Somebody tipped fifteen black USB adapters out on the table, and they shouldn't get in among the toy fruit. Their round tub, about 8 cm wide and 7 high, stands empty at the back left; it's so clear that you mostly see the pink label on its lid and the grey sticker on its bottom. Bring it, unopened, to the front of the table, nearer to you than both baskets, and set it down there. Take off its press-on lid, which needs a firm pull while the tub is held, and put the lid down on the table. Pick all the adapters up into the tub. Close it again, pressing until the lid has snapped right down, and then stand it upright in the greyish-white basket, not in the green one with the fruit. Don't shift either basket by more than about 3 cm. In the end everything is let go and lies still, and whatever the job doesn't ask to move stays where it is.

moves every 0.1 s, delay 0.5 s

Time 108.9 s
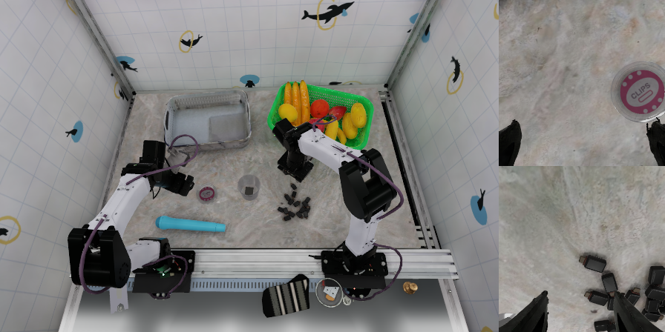C561 R527732366499600501579502438046 L429724360516591538591501458091

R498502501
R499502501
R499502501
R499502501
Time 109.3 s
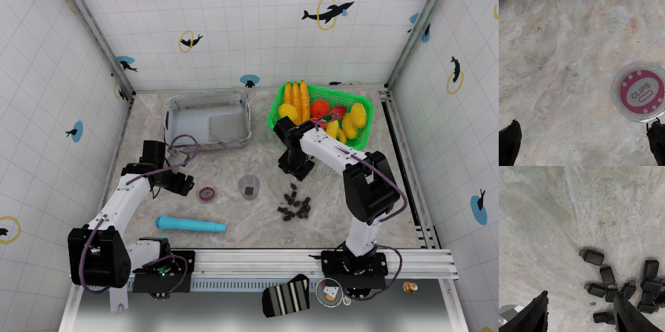C561 R528730365498600501579502438046 L429724360516591538591501458091

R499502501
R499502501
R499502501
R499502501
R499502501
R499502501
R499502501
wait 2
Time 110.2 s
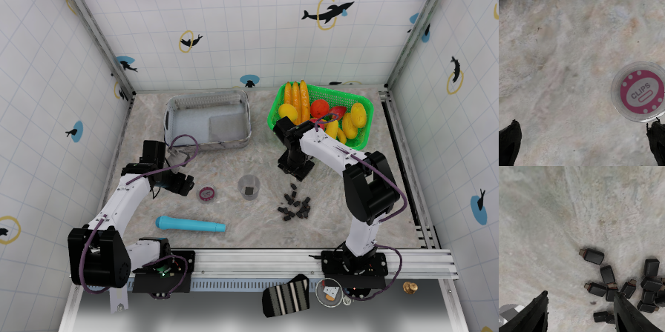C561 R528730365498600501579502438046 L429724360516591538591501458091

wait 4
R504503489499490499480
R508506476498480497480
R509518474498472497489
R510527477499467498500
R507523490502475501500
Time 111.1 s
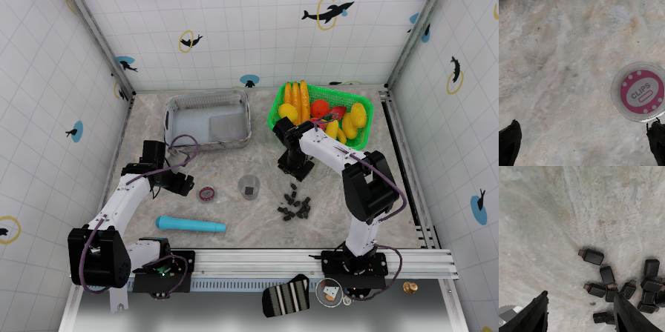C561 R528730365499600501579501438047 L429724360516591538591501458091

R504517497504483502500
R501507501505490502500
R501502501504494501500
R503500500503495501500
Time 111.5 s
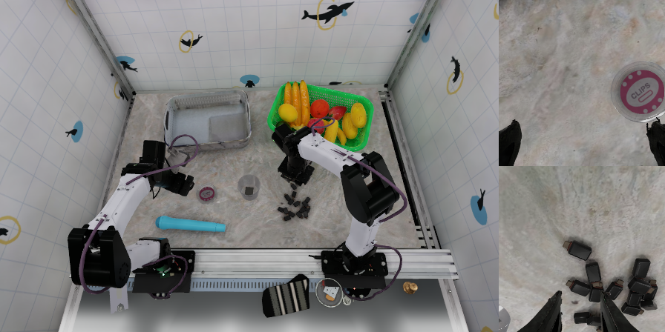C561 R529735359502600496587497451027 L429724360516591538591501458091

R504499498502496500500
R505499497501496500500
R506499496501497500500
R505499497
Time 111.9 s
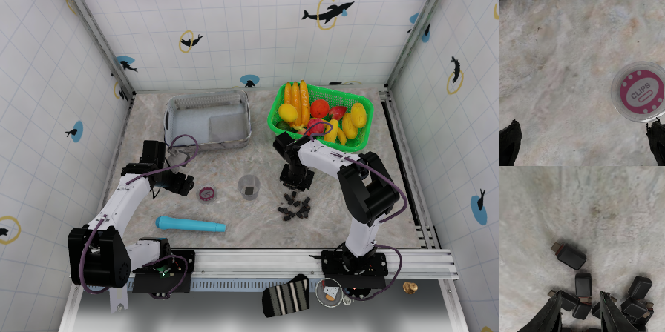C561 R529741358501600497593498465027 L429724360516591538591501458091

R503497499
R502497501
R502499501
R502500501
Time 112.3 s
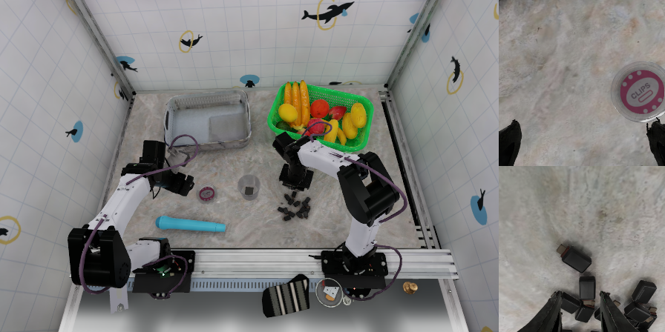C561 R529741357501600498594499467027 L429724360516591538591501458091

R502501501
hold
R501507500
R501513499
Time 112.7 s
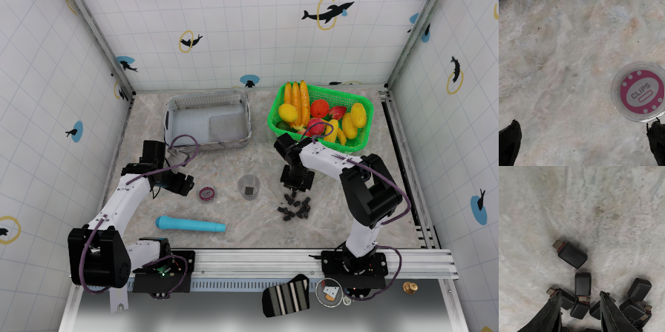C561 R529740357500600499595500469027 L429724360516591538591501458091

R502514499
R501513501
R500511502
R500512502
R501513500
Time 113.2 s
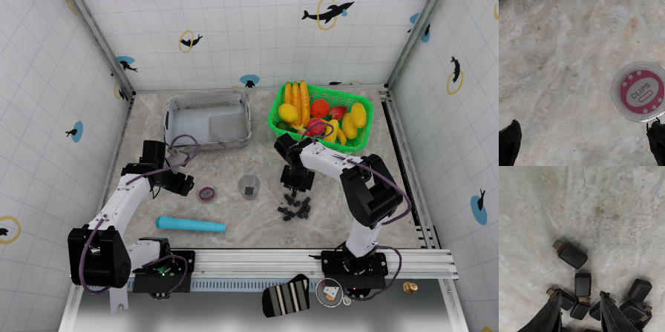C561 R529741357500600499595500469027 L429724360516591538591501458091

R501514500
R501515499498500498500
R502515499498500497500
R502514498497501497500
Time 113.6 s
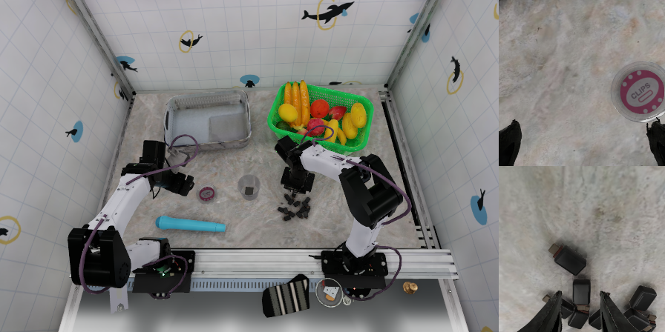C561 R529743357499600500595501469027 L429724360516591538591501458091

R503512498497501497500
R502511498497501498500
R502510498497501498500
R502510498497501498500
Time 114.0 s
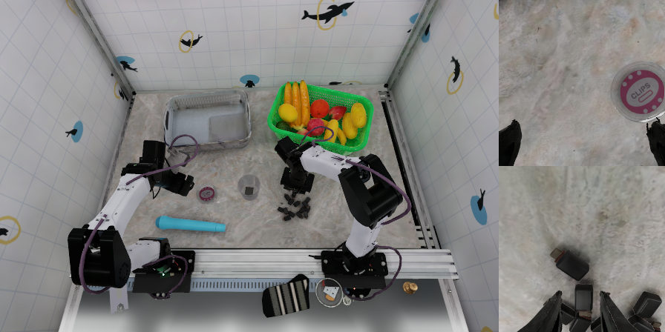C561 R529744357498600502595502469027 L429724360516591538591501458091

R502509498497501498500
R501505499
hold
hold
